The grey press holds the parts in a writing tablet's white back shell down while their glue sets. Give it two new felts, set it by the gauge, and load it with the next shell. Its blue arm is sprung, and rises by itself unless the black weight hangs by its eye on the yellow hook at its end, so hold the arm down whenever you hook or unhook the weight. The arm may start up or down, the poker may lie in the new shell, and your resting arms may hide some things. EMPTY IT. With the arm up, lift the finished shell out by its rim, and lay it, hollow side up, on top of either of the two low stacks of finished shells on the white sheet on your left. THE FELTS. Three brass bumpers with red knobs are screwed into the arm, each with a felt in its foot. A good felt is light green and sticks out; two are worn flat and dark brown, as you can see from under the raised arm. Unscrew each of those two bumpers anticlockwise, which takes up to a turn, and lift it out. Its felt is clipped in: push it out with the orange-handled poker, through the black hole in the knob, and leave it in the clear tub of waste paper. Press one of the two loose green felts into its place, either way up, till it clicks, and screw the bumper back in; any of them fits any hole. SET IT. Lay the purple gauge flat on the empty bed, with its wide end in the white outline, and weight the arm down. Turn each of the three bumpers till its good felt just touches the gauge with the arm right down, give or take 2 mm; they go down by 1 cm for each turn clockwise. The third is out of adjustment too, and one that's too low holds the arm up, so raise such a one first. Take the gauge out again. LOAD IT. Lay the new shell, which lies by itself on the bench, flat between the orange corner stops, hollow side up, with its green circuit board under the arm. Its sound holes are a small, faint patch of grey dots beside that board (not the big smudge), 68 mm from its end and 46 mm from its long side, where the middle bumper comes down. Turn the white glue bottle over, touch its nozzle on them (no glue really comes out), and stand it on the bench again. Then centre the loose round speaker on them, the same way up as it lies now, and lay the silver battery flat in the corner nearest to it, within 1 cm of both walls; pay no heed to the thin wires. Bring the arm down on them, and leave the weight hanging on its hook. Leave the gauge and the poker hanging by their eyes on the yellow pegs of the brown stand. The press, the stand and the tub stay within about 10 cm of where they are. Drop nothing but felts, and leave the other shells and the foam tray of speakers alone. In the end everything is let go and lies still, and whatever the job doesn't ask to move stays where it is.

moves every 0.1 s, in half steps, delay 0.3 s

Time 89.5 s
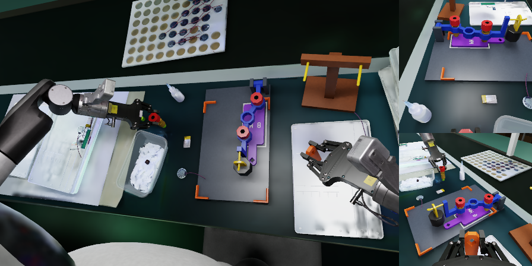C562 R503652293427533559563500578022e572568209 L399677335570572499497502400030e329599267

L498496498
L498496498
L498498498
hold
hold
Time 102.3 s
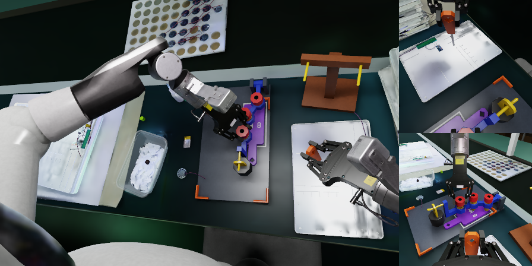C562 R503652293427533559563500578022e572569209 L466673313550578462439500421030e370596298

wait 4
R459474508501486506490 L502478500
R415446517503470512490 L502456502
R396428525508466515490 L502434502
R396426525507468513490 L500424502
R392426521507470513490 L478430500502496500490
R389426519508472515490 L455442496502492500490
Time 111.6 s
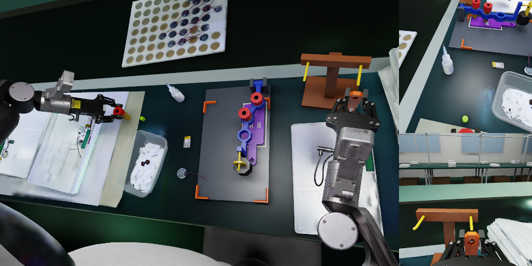C562 R528642317528501596596500472022e535637180 L369673343567574506509500400030e328589269

R512498537 L546508501
R512500537 L552510501
R509500529 L546510501
R509504527 L528512499
R509504527 L512516499
R506506521 L502512500
R504510516 L502504502
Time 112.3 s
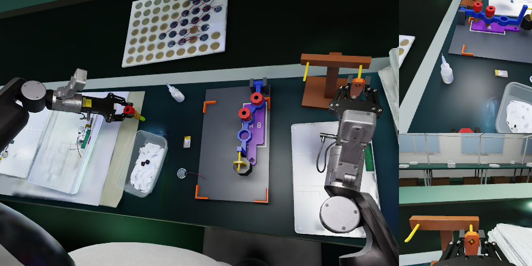C562 R530642325528501596596500472022e535640185 L379675343567574506509500400030e329590270

R503508508500500502520
R502504504500500502520
R500502502500500500516
hold
hold
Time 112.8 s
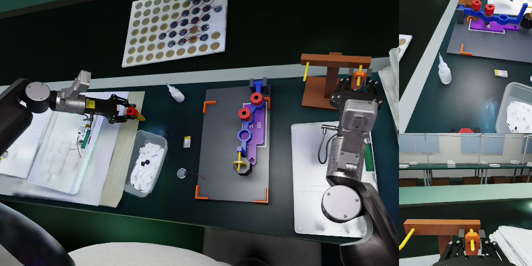C562 R531643328528501596596500472030e535642188 L379677343567574506509500400030e329590270

R502504500
hold
hold
hold
hold
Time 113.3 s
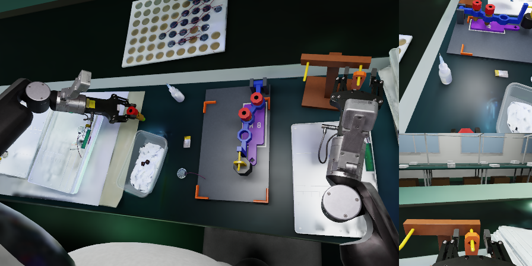C562 R531643328528501596596500472040e535642188 L379677343567574506509500400030e330590270

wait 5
L500502498
L500502498498500500490
L500506498
L500510498
L500508498
L500504498
hold
hold
hold
hold
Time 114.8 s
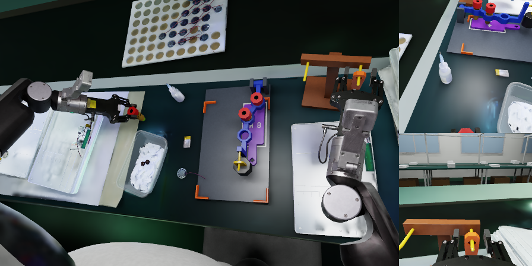C562 R531643328528501596596500472040e535642188 L379678343567574506509499400030e330591271

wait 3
L500506498
L498510496
L498512496
L498508500
L500504502
L500504500
L500504500
L500504500
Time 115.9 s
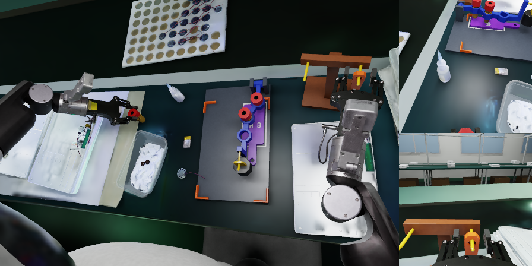C562 R531643328528501596596500472040e535641188 L379680342568574505509499400030e330591271

L500504500
L500504500
L500504500
L500504500
L500504500
L500504500
L500504500
L500504500
L500504500
L500504500
L500504500
R491500473 L500482500
R482500443 L500460500
R478514438502490498500 L516446498500504500490
R478528444503482494500 L532446495502508498490
R475548466493458487500 L573456483500520498490
R467562487482438482500 L602464472498528498490
R468546497472436477500e597412520 L621464468500532498490
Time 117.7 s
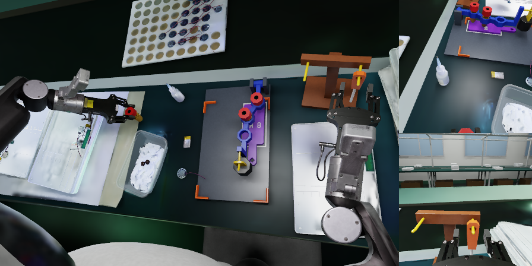C562 R527644318522497598598499478040e540633181 L382672341567574503506498400030e329588271

R462532500464438478500e590412537 L617466466500532498490
R454514499460438480500 L619466466500530498490
R454510499456440478500 L617468466500530500490
R449506493455444476500 L617468466502530500490
R451502491455446474500e559404611 L619468464502530498490
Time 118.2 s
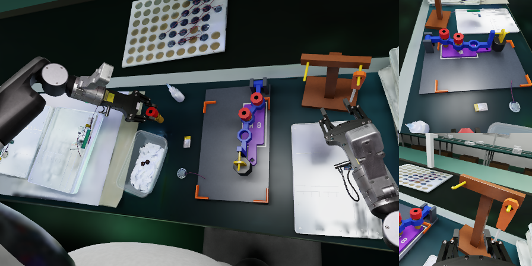C562 R518656316471521593594488532040e557614184 L406666333566573486483496401030e334587276

R450498487453448473500 L619470462502528498490
R455492488453448471500 L617472462502528500490
R479500490472466477500e487342636 L619474462504528500490
R492506497488484485500e487446556 L619476462504528498490
R497508494496498496500 L617488464504524498490
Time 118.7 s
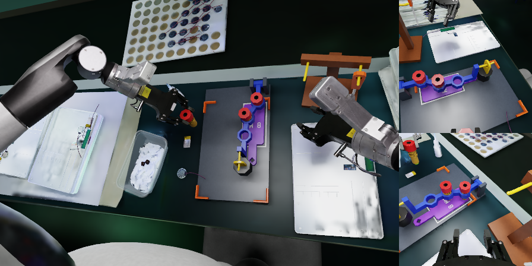C562 R504657313441561553566498575040e573587210 L435660323561574470459496409030e346586288

L617496464504522498490
L574520476502514498490
L529542491502506500490
L504532502
L504508500
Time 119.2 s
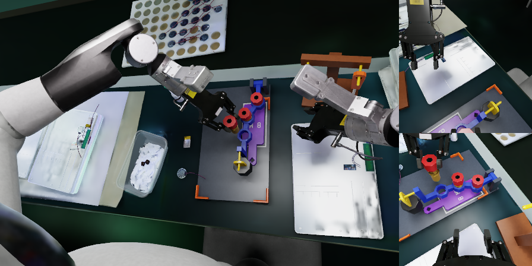C562 R502658312442570541557500582040e572569225 L464658314554574459441499420030e365587298

L502496502
L500496502
L500496502
L500496502
L502496502
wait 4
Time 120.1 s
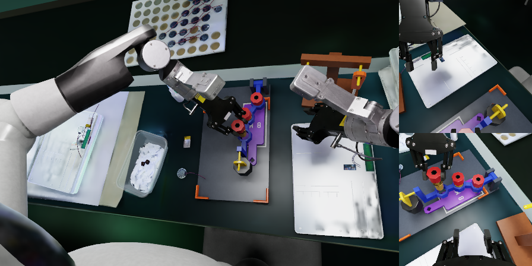C562 R502658312442571541558500582040e572570224 L466662313553574459440499420030e369589299

L500508500
L500516500
L500520500
L500520500
L500520500
L500520498
L498514498e504494502
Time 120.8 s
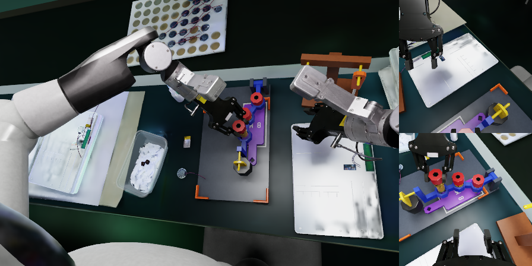C562 R502658312442571541558500582040e572570224 L466665314553574459439500420030e369590299

L498506498e502490502
hold
hold
hold
L500518500
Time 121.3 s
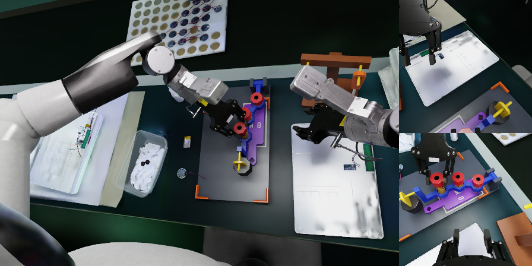C562 R502658312442571541558500582040e572570224 L466667313553574459439499420030e370590299

L500536500
L498538498
L498530500
L500518500502500500514
L500518500502498500511
L500516498500498502509
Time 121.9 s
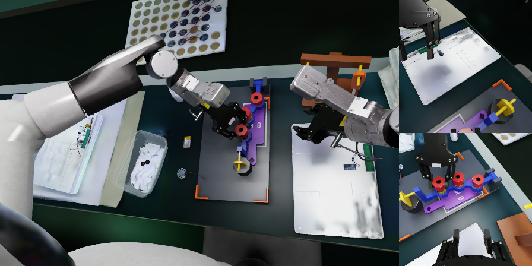C562 R502658312442571541558500582040e572570224 L466672313553574459439500421030e371592299

L498504496
L498502498
hold
hold
hold
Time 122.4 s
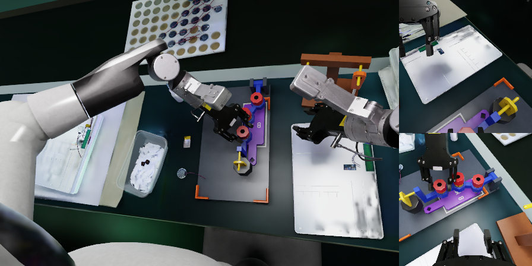C562 R502658312442571541558500582040e572572222 L466674314554574460440500420040e371593299

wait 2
R462482482521512526500 L500480500
R422464462543522550500 L500460500
R403462459539514550500 L478448504494488499460
R417468472530504537500e485578447 L455448509488476499460
R430492483513480507500 L411462515476456502474
R440498500505464485500 L385470516468442505494
R450494525503452472500 L367480519467436507500
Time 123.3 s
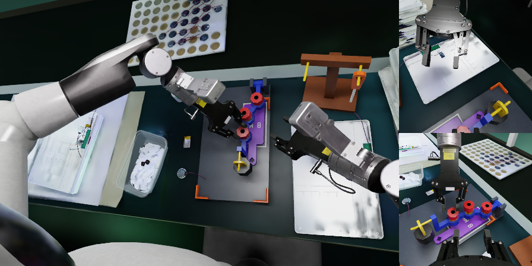C562 R486653305430539560564496577040e571598206 L461666314556572460447495415007e363590295

R453496535498448464500 L369482517466434505500
R456492545496442456500 L369486517464434506500
R454492547495438452500 L367490515464434506500
R456494547497434452500 L367490515467434507500
R456494543497432452500 L367490513467434507500e435498396
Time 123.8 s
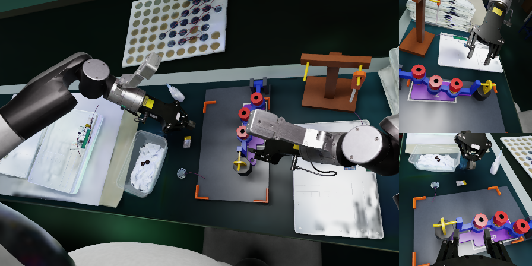C562 R474658303425560527527491596040e566614219 L433660317571566473495467406000e339587281

R465496536502430456500 L422492508482462504500e466504437
R473498531506426459500e439332655 L476500502496488500500
R501500528516420462500e436328619
R511496527525412467500e424352586
R512498523527414473500
